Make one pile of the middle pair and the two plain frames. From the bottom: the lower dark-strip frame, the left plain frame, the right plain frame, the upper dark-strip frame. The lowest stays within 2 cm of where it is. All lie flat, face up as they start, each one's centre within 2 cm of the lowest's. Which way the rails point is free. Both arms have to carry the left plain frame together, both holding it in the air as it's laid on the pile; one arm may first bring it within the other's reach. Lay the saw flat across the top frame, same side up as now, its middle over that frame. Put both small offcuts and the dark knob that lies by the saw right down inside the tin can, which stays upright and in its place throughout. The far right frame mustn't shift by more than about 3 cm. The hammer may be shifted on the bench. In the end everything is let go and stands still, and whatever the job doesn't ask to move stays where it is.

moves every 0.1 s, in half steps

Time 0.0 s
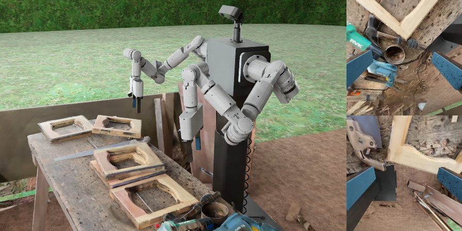C520 R446688787497600497466501594094e479649830 L522666588508600503536495593094e564628569

R496502475499500502478
R490504456499498504478 L503504499
R482504421497498508488 L503504499
R477506394498498510500e484482439
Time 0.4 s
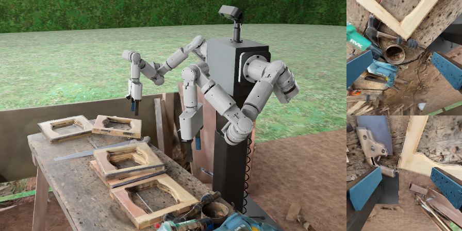C520 R444689773494600496466502594074e479649821 L522666588508600503536495593094e564628569

R477506383498498512500e484478432
R474504384496496511500
R475506380496496511500
R476506378496498511500
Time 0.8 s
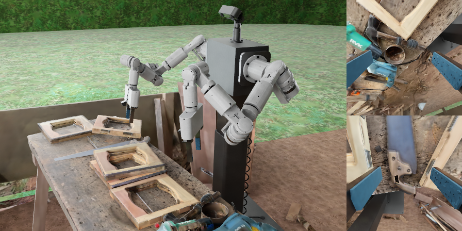C520 R439691747486599493464501593073e477645804 L522666588508600503536495593094e564628569

R476506378497498509500
R477506381497498509500
R479506384496496511500
R478506386498496512500
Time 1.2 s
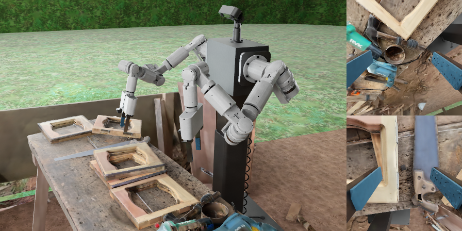C520 R434693721479597490463501593073e480640785 L522666588508600503536495593094e564628569

R482518415499498508500
R486532440498498506500
R491532471
R498528495
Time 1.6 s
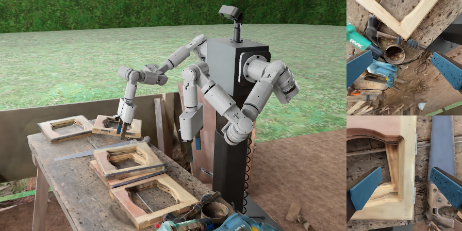C520 R432698710475596489462501592073e483637776 L522666588508600503536495593094e564628569

R497514501
R499504504
R497500503
hold
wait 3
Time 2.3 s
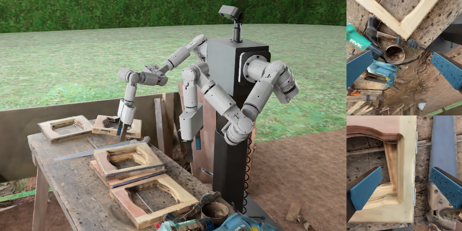C520 R432700710475596489462501593073e484638776 L522666588508600503536495593094e564628569

hold
hold
R499516502
R497534503
R497556503
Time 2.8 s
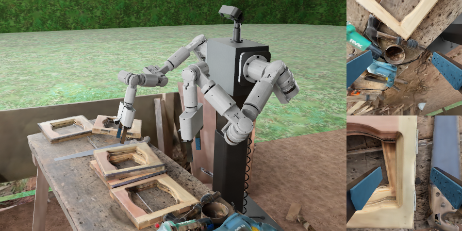C520 R431705710475596489462501592073e485639777 L522666588508600503536495593094e564628569

R495570502
R499562502
R502550501
R501534498
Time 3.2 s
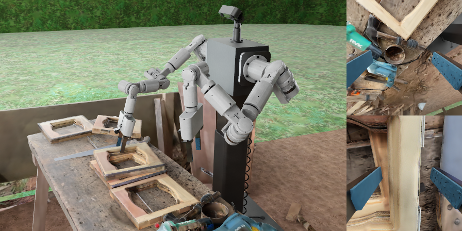C520 R431717711475596489462501593073e487643777 L522666588508600503536495593094e564628569

R500522500
R500516500
R500514500
R500508500500500500460
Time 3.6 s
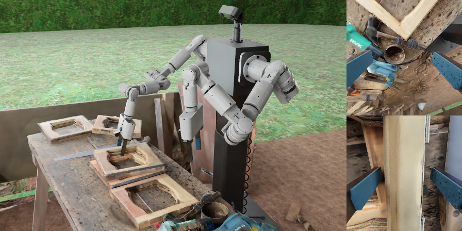C520 R430721711475596489462500592067e488643776 L522666588508600503536495593094e564628569

R500502500500500500460
R500500500500500500460
R500502500500500500460
R500500500500500500460
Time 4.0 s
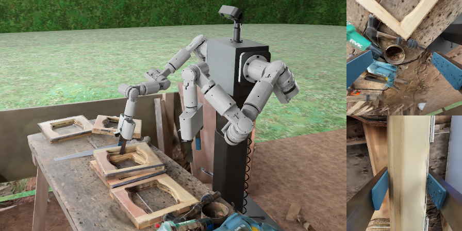C520 R431721710475596489462501592045e488643776 L522666588508600503536495593094e564628569

R500500500500500500460
R500486500500500500460
R501472503
R501452520 Le512474479
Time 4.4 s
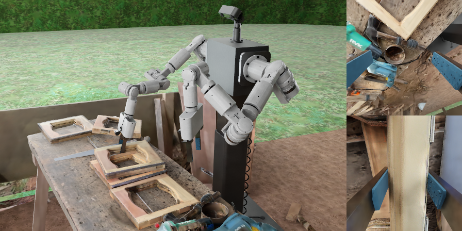C520 R431717712476596490461499592045e487644778 L523666588508600503536495593094e564628568

R499434532 Le517464472
R495426549
R493422566
R488446585497506501490 Le515464476
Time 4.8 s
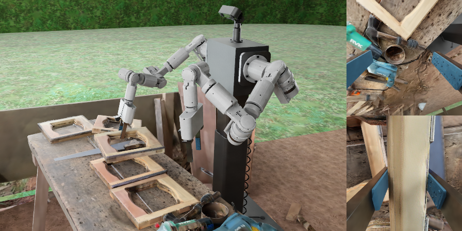C520 R430702724475596490462500592045e482645789 L522666588508600503536495593094e566625566

R486472601496510505490 Le519456471
R486492610498512506490
R483504611499510502490
R481502610497510503490
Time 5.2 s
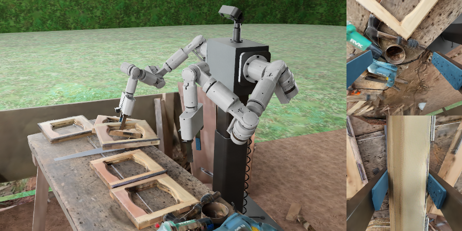C520 R427700747471595490469501595045e480650809 L523666588508600502536495593094e568621563

R483502611497510503490 Le512472485
R483504611497510503490 Le510472484
R484502609497512503490
R483502611499512504490
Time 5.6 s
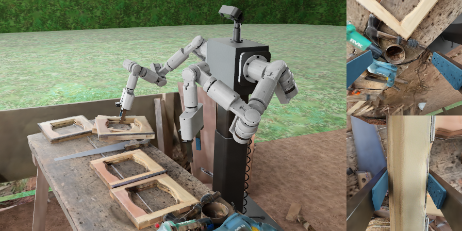C520 R423700771468594490476502597045e483653830 L523666588508600502536495593094e569619562

R482502608499510504490
R483502606497510503490 L492516516503508503486
R484502609496510505490 L484532532505518508486
R484502609499510504490 L474556554508530514494
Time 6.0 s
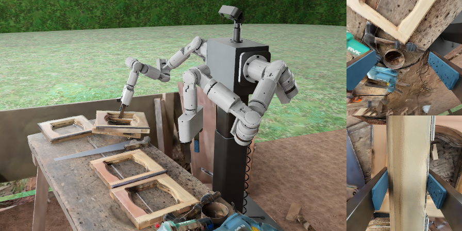C520 R420701795465593491482503598045e488651850 L520671593504600505545494589082e570622562

R484502609499510504490 L463574572512540519500
R483502606496510505490 L461582577513544522500e515554512
R486504610497510503490 L462584580511544521500e514552514
R484504609497512503490e537456579 L465582579512542519500
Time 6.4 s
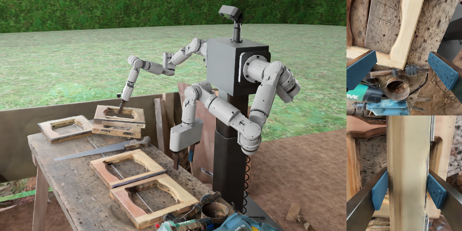C520 R416701818461592491489505599045e496646867 L511688610491598515573497568081e572634565

R483506606497512503490e537454573 L465580579514542520500
R482518589499506502490 L475574557510530514500
R482532572 L488568534506516506500
R487528546 L494550517503508503500
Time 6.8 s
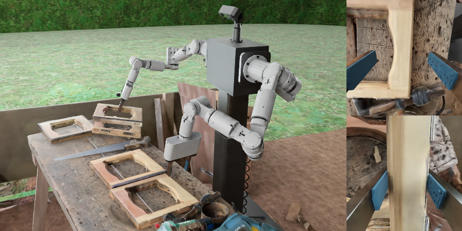C520 R412706836460591492492505600045e502640877 L506703620485596523585500553081e574644570

R491518524 L499532504
R495508509 L502516501
L502504501
hold
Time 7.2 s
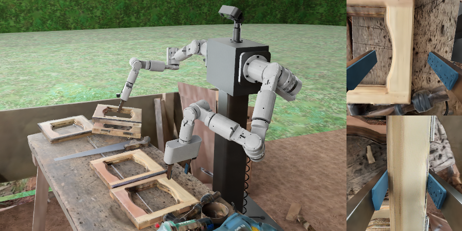C520 R412708838460591492493505600045e503640877 L506706620485596524585500553081e576646570

hold
R500518500 L499518502
R500536500 L499534502
R501534498 L500556500
R501526498 L497572501
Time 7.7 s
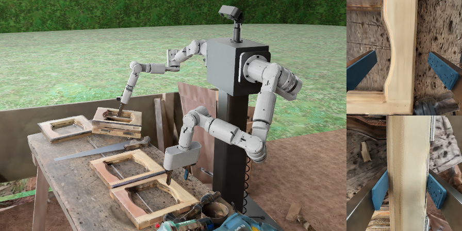C520 R412714838460591492493506600045e504643876 L505715620485596524585500552081e577649572

R500522500 L499564502
R500520500 L502552501
R498518499 L501536503
R500516500 L501522503
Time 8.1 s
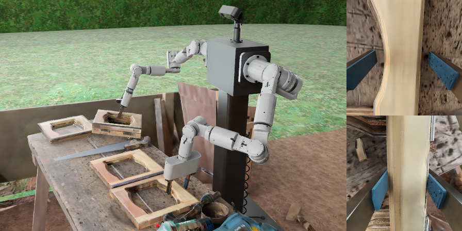C520 R411718838460591491493506600045e504645875 L505725620485596524585500553081e579653574

R500508500500502500528 L500516500e504514512
R501502498500502500528 L500514500e504514512
R502500501500500500523 L501508503500500500460
R501500503500498500510 L500502500500500500460
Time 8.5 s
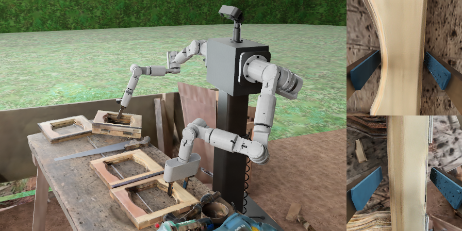C520 R411718838459591492494507600072e505645875 L505727621485596524585501552063e580655576

R500500500 L500502500500500500460
L500500500500500500460
L500500500500500500460
L500500500500500500460
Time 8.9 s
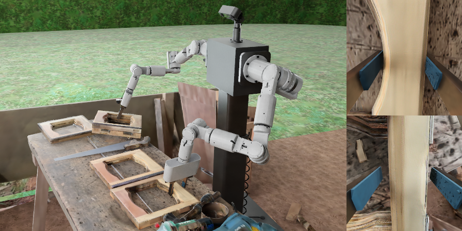C520 R411718837459591491494507600072e504645875 L505727620485596523585501553056e580655576

hold
R500478500
R500456500
R499420497
R499394491
